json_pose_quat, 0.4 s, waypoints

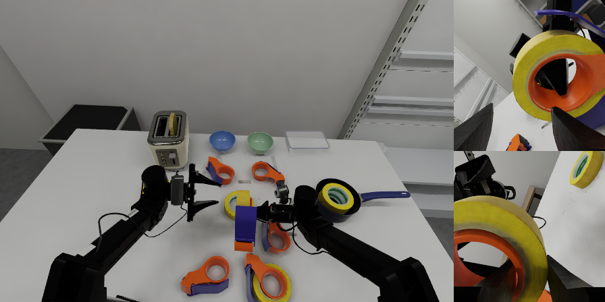R 281 -23 167, 4 100 -7, 37 -8 -93, 27. L 300 75 241, 2 -100 -1, -72 -1 -69, 50. Camera -65 38 802, 70 2 -72, 4 -100 2
{"right": {"position": [0.281, -0.023, 0.167], "rotation": [0.668, -0.720, -0.121, -0.143], "gripper": 0.027}, "left": {"position": [0.300, 0.075, 0.241], "rotation": [0.271, 0.285, -0.651, 0.650], "gripper": 0.050}}

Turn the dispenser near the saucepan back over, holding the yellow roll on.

{"right": {"position": [0.279, -0.012, 0.178], "rotation": [0.689, -0.695, -0.138, -0.153], "gripper": 0.000}, "left": {"position": [0.303, 0.073, 0.244], "rotation": [0.281, 0.270, -0.656, 0.646], "gripper": 0.049}}
